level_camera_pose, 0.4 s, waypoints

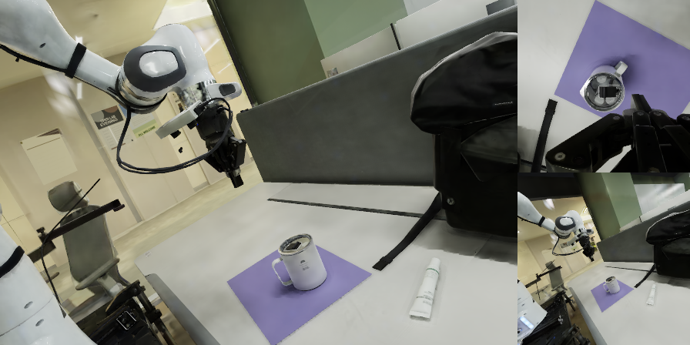R -116 151 678, 0 99 -11, -76 7 64, 0. Camera 447, -9 22 97, 92 39 0
R471538419500599489424507564000

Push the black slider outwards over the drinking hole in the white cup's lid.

R492572425513599489422517560000
